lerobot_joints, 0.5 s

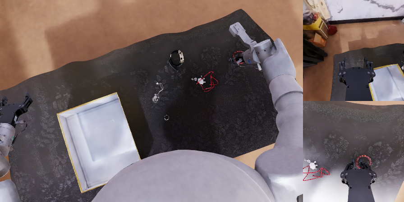R joints 24 37 -33 -33 23 30 28, 408 -480 12, 30 5 -95, 17 -99 0, 23. L joints 17 33 -12 -104 -26 39 -16, 456 365 265, 78 -15 -60, -17 -99 2, 69. Camera 142 -6 1194, 17 -6 -98, -32 -95 0
{"right_j1.pos": 23.5, "right_j2.pos": 36.7, "right_j3.pos": -32.6, "right_j4.pos": -33.3, "right_j5.pos": 23.4, "right_j6.pos": 29.6, "right_j7.pos": 27.6, "right_grip.pos": 33, "left_j1.pos": 16.7, "left_j2.pos": 33.2, "left_j3.pos": -12.1, "left_j4.pos": -104.2, "left_j5.pos": -26.3, "left_j6.pos": 38.6, "left_j7.pos": -16.2, "left_grip.pos": 100}

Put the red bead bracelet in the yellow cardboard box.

{"right_j1.pos": 23.7, "right_j2.pos": 36.3, "right_j3.pos": -32.5, "right_j4.pos": -32.4, "right_j5.pos": 23.4, "right_j6.pos": 29.4, "right_j7.pos": 27.4, "right_grip.pos": 10, "left_j1.pos": 16.7, "left_j2.pos": 33.2, "left_j3.pos": -12.1, "left_j4.pos": -104.2, "left_j5.pos": -26.3, "left_j6.pos": 38.6, "left_j7.pos": -16.2, "left_grip.pos": 100}
